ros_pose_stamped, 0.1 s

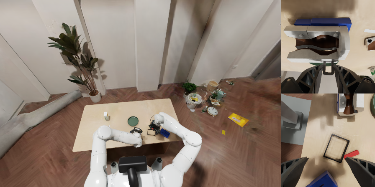R 447 -208 125, -1 18 -98, 97 24 4, 70. L 483 9 92, 69 14 -71, -21 98 -1, 20. Camera -78 -30 1257, 68 -5 -73, -7 -100 0
right_pose: {position: {x: 0.4467, y: -0.2078, z: 0.1252}, orientation: {x: -0.615, y: -0.784, z: -0.068, w: 0.058}}
right_gripper: {position: 0.0705}
left_pose: {position: {x: 0.4831, y: 0.0087, z: 0.0922}, orientation: {x: -0.097, y: 0.919, z: 0.036, w: 0.381}}
left_gripper: {position: 0.0198}

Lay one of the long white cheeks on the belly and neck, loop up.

right_pose: {position: {x: 0.4468, y: -0.2078, z: 0.1255}, orientation: {x: -0.615, y: -0.783, z: -0.068, w: 0.057}}
right_gripper: {position: 0.0704}
left_pose: {position: {x: 0.4815, y: 0.0091, z: 0.0932}, orientation: {x: -0.099, y: 0.920, z: 0.034, w: 0.377}}
left_gripper: {position: 0.0000}
